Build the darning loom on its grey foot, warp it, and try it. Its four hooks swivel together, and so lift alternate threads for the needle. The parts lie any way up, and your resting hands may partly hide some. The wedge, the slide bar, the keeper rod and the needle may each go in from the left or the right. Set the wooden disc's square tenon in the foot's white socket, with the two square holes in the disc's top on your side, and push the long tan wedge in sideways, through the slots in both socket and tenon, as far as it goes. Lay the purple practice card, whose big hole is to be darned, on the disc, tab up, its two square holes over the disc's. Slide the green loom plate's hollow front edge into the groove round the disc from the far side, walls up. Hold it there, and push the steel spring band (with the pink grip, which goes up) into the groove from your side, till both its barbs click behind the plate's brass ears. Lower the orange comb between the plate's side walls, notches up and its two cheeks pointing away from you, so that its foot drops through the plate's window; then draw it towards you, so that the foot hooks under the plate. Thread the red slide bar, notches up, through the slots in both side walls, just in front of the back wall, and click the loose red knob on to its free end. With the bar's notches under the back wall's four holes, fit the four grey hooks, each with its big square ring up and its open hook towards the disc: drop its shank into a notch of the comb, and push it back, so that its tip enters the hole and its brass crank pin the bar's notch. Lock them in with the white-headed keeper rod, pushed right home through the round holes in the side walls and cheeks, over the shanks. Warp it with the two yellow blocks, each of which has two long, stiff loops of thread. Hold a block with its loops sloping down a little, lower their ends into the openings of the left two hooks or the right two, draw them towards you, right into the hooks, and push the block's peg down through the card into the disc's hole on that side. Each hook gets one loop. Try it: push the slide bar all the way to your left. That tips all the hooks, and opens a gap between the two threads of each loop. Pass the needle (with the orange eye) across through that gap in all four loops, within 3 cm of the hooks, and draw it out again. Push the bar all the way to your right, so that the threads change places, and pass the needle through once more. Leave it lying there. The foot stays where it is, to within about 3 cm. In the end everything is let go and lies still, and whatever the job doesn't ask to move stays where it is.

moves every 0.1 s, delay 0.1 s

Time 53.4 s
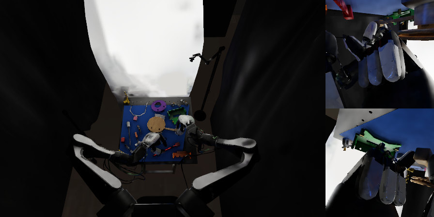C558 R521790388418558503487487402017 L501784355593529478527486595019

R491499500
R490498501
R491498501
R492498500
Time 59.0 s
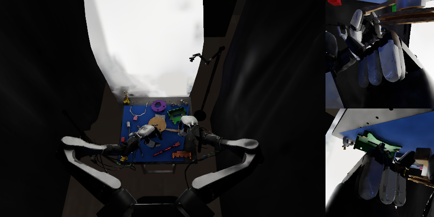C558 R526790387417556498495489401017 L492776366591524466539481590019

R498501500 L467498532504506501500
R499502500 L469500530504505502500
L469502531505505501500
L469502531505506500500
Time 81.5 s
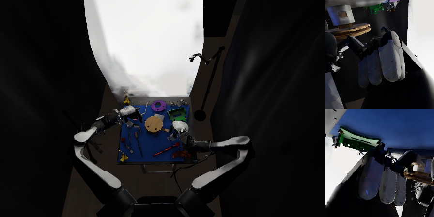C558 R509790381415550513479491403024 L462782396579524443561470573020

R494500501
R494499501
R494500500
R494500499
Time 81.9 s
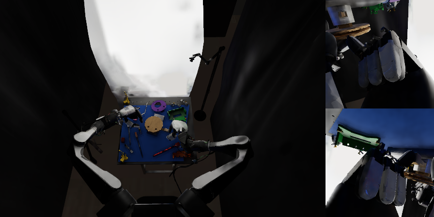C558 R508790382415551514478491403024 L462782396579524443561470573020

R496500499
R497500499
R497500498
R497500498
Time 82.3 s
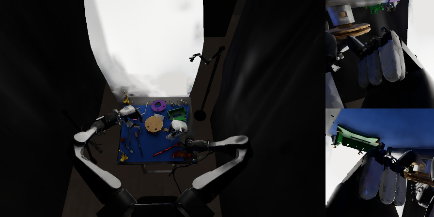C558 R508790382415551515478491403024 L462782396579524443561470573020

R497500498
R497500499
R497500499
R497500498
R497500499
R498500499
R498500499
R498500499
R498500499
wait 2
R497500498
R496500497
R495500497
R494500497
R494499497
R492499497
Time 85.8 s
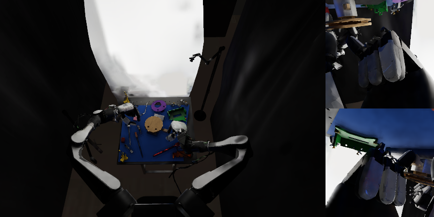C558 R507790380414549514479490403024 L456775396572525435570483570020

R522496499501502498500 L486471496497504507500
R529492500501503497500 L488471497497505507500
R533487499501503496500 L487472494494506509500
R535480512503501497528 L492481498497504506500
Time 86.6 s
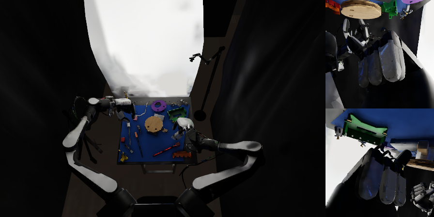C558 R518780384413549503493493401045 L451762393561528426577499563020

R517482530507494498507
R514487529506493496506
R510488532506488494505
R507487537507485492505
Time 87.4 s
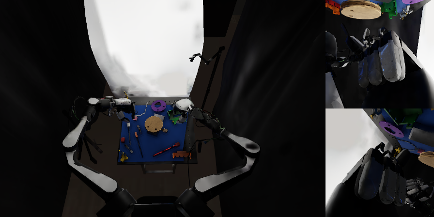C558 R521771406427565477533504406048 L450763393561528426577499563020

R498498540504488486500
R495498541505489484500
R490498541504491485500
R484497540503492483500
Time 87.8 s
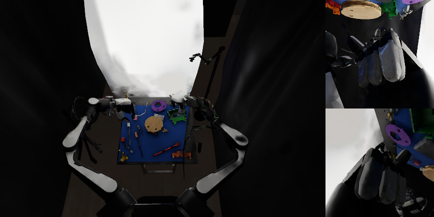C558 R520772420448579469549498413048 L450763393561528426577499563020

R479497539502493483500
R482497526503495490500
R475500520503497491500
R475504522503498487500
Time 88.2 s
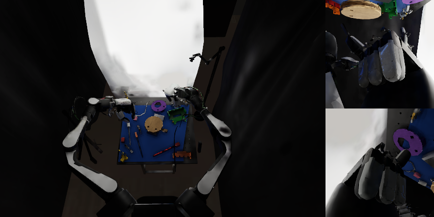C558 R514771429466588465554488417048 L450763393561528426577499563020

R476503522504498488500
R468508514503498492500
R467515510503498493500
R468519508504498493500
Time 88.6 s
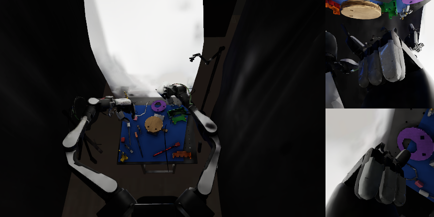C558 R504774436481592467554482418048 L450763393561528426577499563020

R477516506503499495500
R487516503503499498500
R494517502
R501518503
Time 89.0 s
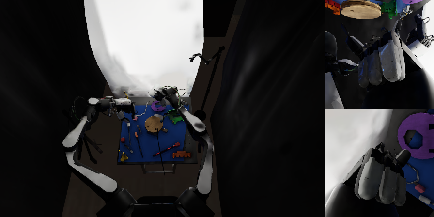C558 R495780436486594469556481419048 L450763393561528426577499563020

R503516503502501499500
R503512504
R502509504
R503508504
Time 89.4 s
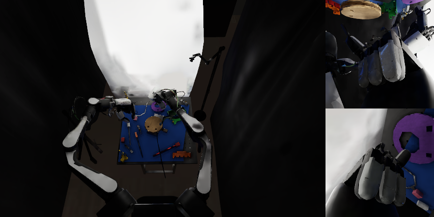C558 R495785435487594468556480419048 L450763393561528426577499563020

R504508504
R504508505502501500500
R504508505
R505505505
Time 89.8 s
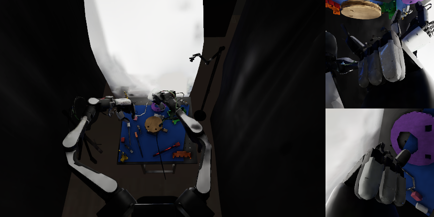C558 R494788434488594468555480419048 L450763393561528426577499563020

R506502505
R507500506503501500500
R507500506503501500500
R507500506
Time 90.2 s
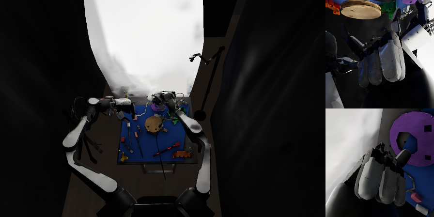C558 R493789434488594469555480419048 L450763393561528426577499563020

R507500506
R507500505
R505500503
R503500501
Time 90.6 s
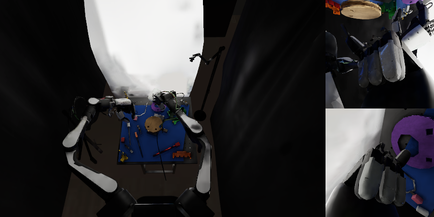C558 R495789435488595470555482418048 L450763393561528426577499563020

hold
hold
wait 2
R499507499
R499514498
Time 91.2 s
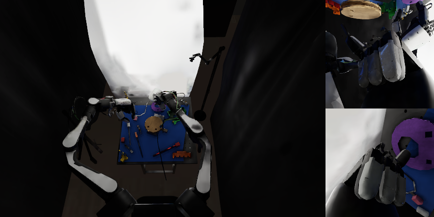C558 R495789436487595471555482418048 L450763393561528426577499563020

R500517496
R499516495
R499512497
R499509498
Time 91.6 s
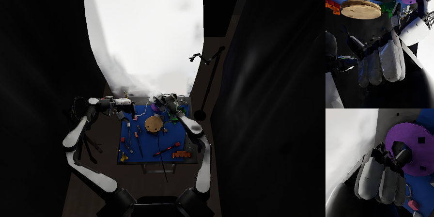C558 R496795434488595471554482418048 L450763393561528426577499563020

R499506499
R500505499
R500505499
R500504498
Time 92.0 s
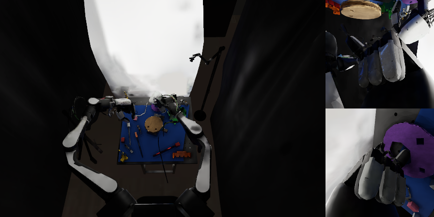C558 R496796435487595471555483418048 L450763393561528426577499563020

R500504498499500498460
R500504498499500498460
R499503498499500499464
R499503498499500500464
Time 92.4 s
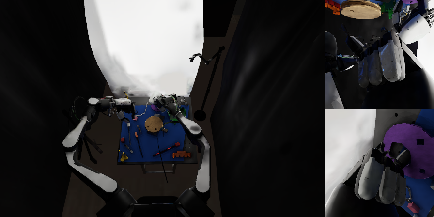C558 R496796435488595471554482418040 L450763393561528426577499563020

R500502498500500500464
R501493498
R503484499
R502477500
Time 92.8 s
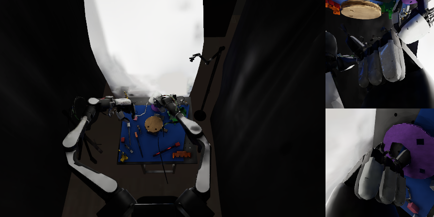C558 R496796433488595470554481418040 L450763393561528426577499563020

R503472504
R501477506
R501486505
R501493504
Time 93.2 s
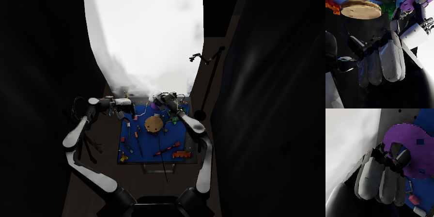C558 R496789434488595471554481418040 L450763393561528426577499563020

R501495503
R501495503
R501495503
R501496503
R500498502
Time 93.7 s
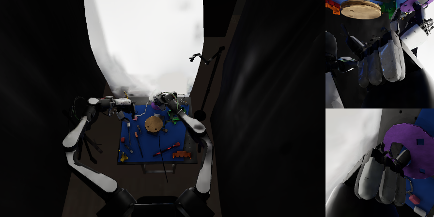C558 R496789434488595471554481418040 L450763393561528426577499563020

R499498501
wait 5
R500487498496505505490 L498498501506495498510
R500474496493510511490 L497496501512490496510
R501466495493512514490 L499492495512487495508
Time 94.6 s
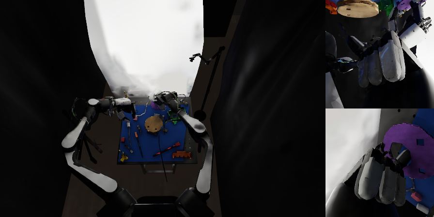C558 R495785432479592467550481415040 L451762394566533432574490567023

R503466493494513513490 L502491490511486495506
R504470489493512512490 L509488484511487495506
R505472486494511512490 L513488480510487495505
R504474484494512513490 L517487477510487495505
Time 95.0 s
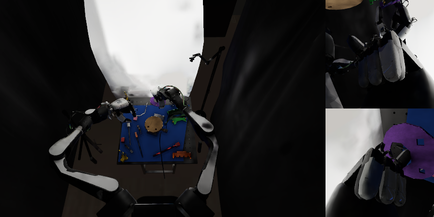C558 R493772428454581465537481409040 L455757392580539453559470575025

R504476482494511512490 L519487475509488494500
R505479481493511512490 L523487473509489494500
R504480480493511512490 L525487473510489494500
R504483478493511512490 L528486473510489493500
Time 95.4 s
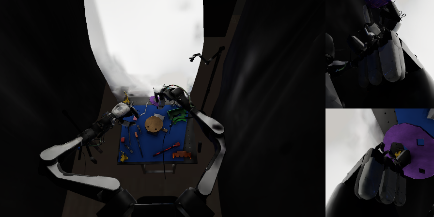C558 R492763420433566467525478406040 L462752386589540477542453578025

R503484477493511512490 L529487475510490492500
R503487477493512512490 L529489477511490492500
R504488477494512512490 L529490479511490492500
R504491476494511512490 L530493482511490492500
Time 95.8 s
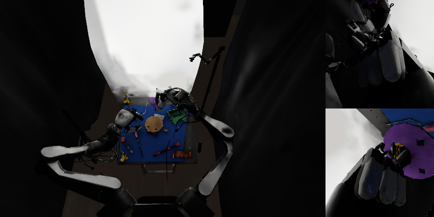C558 R490757412416548475512472405040 L470748379593536501524436573025

R504492475493511512490 L529495485511490492500
R503495475493511512490 L526500491511490491500
R503497475493511511490 L524504496511490491500
R503500475493511511490 L517506497505495493500
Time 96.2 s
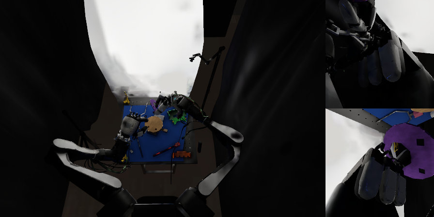C558 R489752403405528486503464407040 L477746377594526523507421561025

R503501476493511511490 L511505496500500495500
R503503476493511511490 L503503499
R503504478494511511490
R504505485496506506490
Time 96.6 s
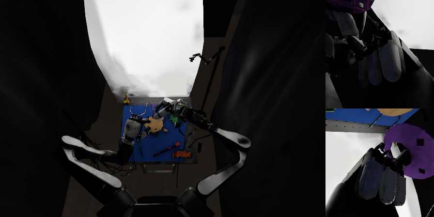C558 R488751395400508502494454411040 L479747376595523523504421561025

R503506487496505505490
R500503488495507508490
R501505486496506506490
R501505491498503503490
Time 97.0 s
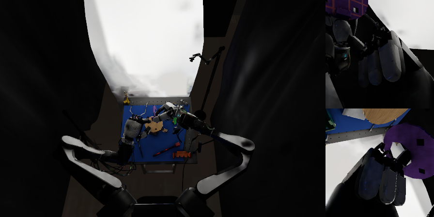C558 R488752390401498511491448415040 L479747376595523523504421561025

R501505493498503503490
R500503493496506506490
R500505490495506507490
R501505491497504504490
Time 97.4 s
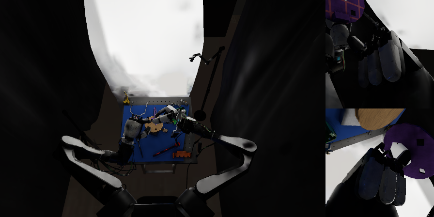C558 R487753388402490520490444418040 L479747376595523523504421561025

R502506492496506506490
R500504494493510511490
R501507494495506505490
R501506495
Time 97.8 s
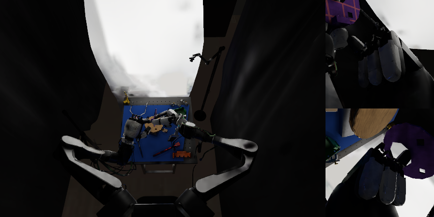C558 R487753386407480530489437423040 L479747376595523523504421561025

R501502498
hold
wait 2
L504503505500501501500
L506505509
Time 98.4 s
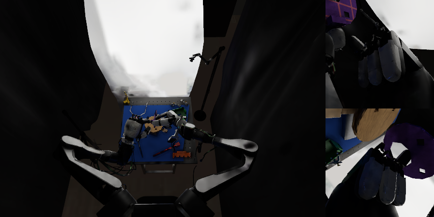C558 R487754386407481530488437423040 L479748377595523523504421561025

L506504508
L505504507
L505505507
L504505507
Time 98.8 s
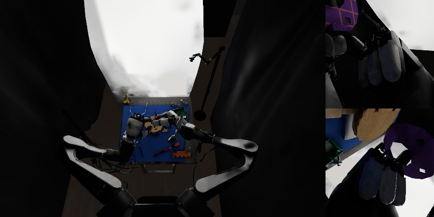C558 R487754386407481530488437423040 L481749380595523522505421561026

L503504505
L503503505
L504503506
L503503505
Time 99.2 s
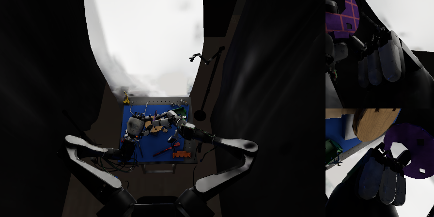C558 R487754386407481530488437423040 L483751382595523522505421561026

L503502503
L502502502
L502501501
hold
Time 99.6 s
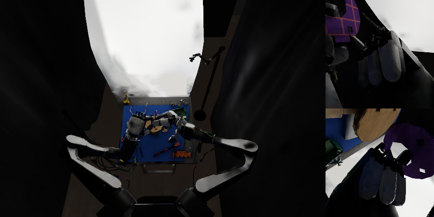C558 R487754386407482531487437423039 L483751383595523522505421561026

L501500500500500500473
L501500500500500500473
L500500500500500500483
L500499500500500500483
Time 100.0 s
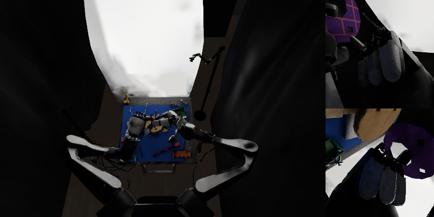C558 R487754386407482531487437423039 L483751383595523522505421561020

L500499500500500501483
hold
hold
hold
hold
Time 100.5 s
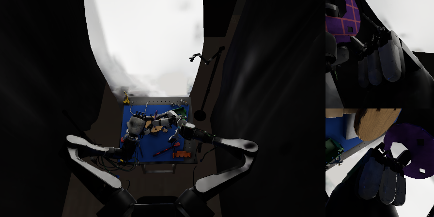C558 R488754386407481531487437423039 L483751383595524522505421561020

R500500500501500500514
R500500500501500500511
R500501500500499500508
R500500500500500500505
hold
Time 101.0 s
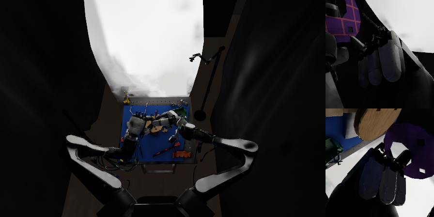C558 R488754386406482530487438423041 L483751383594524522506421561020

hold
R510498501
R518496501
R521495502
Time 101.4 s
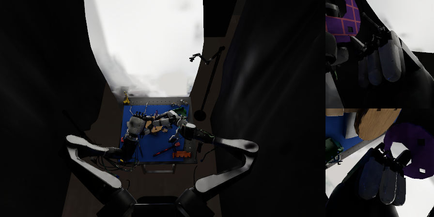C558 R489754385406481529489438423041 L484751382595523521506421561020

R516497504 L498502502
R513497503
R512497502
R512497502
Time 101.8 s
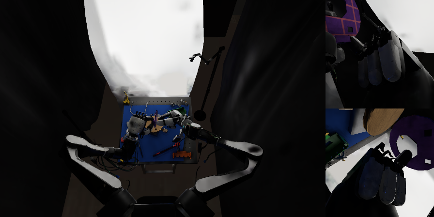C558 R494753386406482529488438423041 L484751383595524522505421561020

R511497503
R510497503
R510497502
R510497502
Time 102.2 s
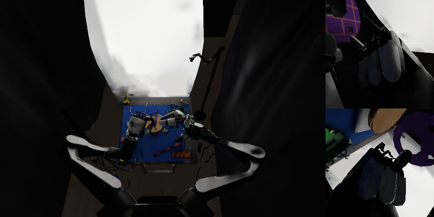C558 R498752386406482529488438423041 L484751383595524522505421561020

R508498503
R505498503
R502499502
R502499501
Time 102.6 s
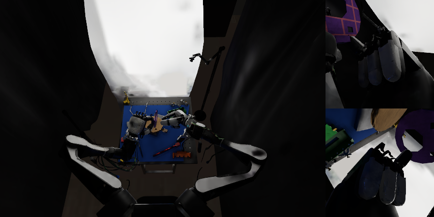C558 R499752386406482530488437423041 L483751383595524522505421561020

hold
R501499501
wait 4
R508497503505494499500 L496501500503503506490
R515495506511489498500 L492503500507506512490
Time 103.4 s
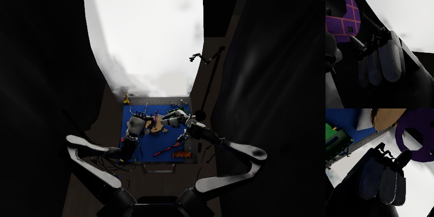C558 R499751385405482525491440421041 L484751383594526521508421560020

R516494510513489498500 L488505501509507515490
R515498509514488496500 L488506502510506516490
R510499506514487496500 L490506502510506516490
R508501503513487496500 L492507502509506516490
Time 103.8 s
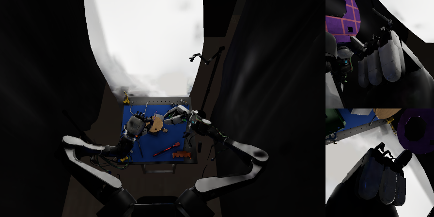C558 R504749387401483504504457410041 L481753382590541516530417547020

R508503502513487495500 L493508502509506516490
R507505500513486495500 L494508502509506516490
R507506498513485495500 L496508502509506516490
R507507497512486495500 L497507502510507516490
